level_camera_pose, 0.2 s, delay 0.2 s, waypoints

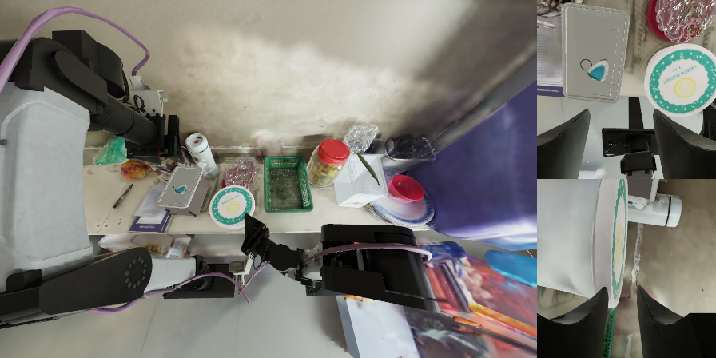R -70 514 165, -80 12 58, -10 -99 6, 27. L -266 311 268, -2 89 46, 100 0 3, 60. Camera 626, 1 84 55, 100 -1 0
R482628291420512558490401506027 L434578317498589546600500503060

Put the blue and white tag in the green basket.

R487627288419511558491401506027 L434578317499589545600500503060
